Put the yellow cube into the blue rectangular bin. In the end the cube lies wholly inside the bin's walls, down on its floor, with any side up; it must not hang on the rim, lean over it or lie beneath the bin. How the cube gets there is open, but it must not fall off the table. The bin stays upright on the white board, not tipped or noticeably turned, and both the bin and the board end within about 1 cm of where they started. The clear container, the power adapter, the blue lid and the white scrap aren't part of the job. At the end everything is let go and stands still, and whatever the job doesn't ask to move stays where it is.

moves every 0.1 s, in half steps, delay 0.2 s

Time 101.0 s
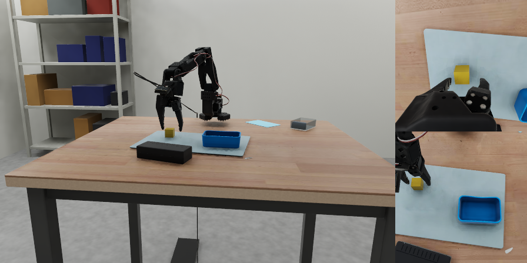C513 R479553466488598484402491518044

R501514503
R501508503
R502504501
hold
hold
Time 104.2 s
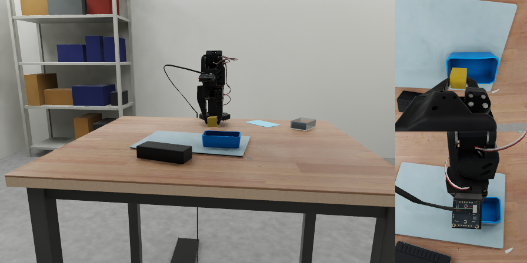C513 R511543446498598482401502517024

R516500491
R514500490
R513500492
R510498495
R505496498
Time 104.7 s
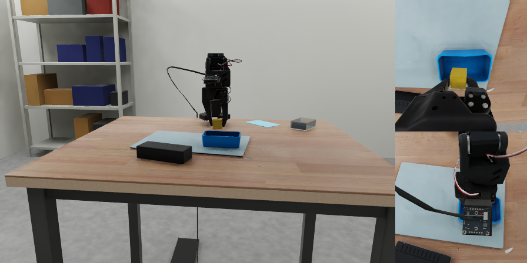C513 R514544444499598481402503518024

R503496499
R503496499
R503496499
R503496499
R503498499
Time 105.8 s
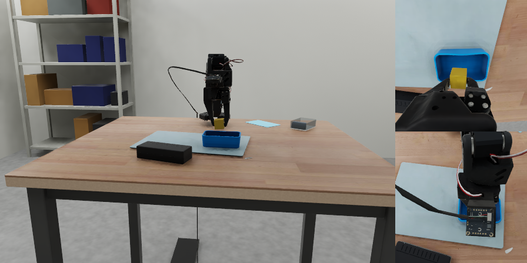C513 R515544443499598481402503518023

R503526499
R500522500
R500514500
R500514500
R500514500
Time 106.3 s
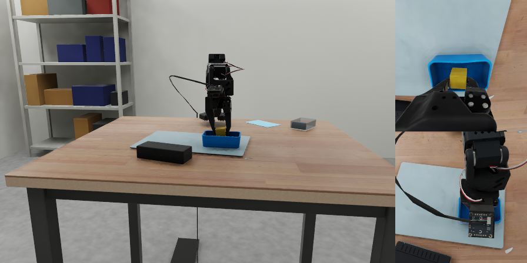C513 R516550444500598483402503518023

R499516502
R500516500
R500514500
R499512502
R499508502
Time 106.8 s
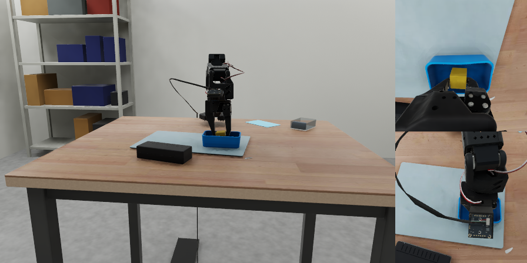C513 R516553443500598481402503518023

hold
hold
hold
R500502500500498500514
R500502500500498500510
R500500500500500500508
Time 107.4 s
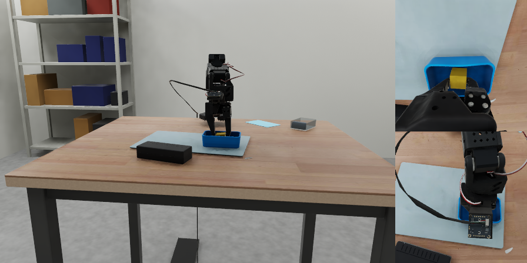C513 R516554443500598481402503518024

hold
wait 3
R497490501
R495480502
R495448502
R496422501498502499500
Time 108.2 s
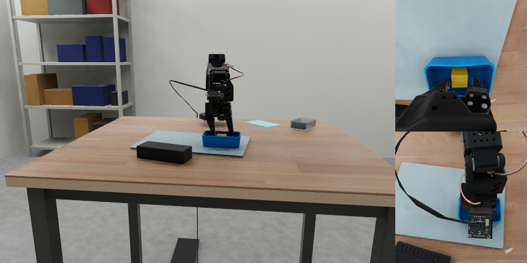C513 R516554444500599483402503518032

R498418495492502499500
R498432499494502500500
R498460499
R497486497
hold
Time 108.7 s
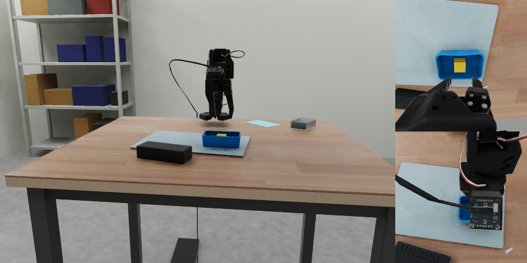C513 R516537444500598479402503518032

hold
hold
hold
hold
hold
hold
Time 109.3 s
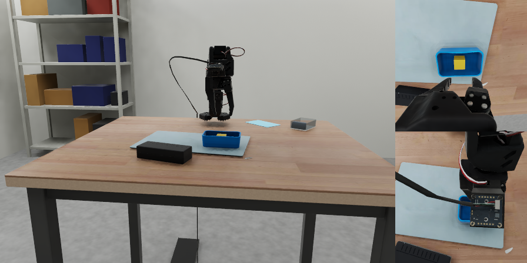C513 R516537445500598481402503518032

hold
hold
hold
hold
hold
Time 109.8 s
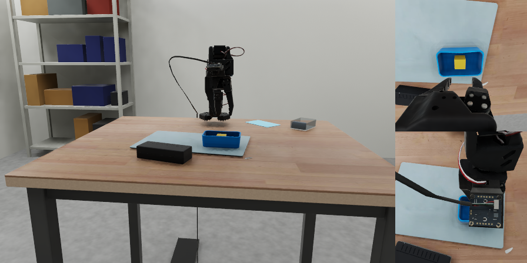C513 R516537445500598480402503518032

hold
hold
hold
hold
hold
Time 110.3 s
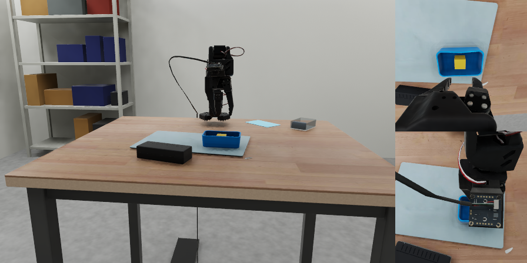C513 R516537445500598480402503518032

done
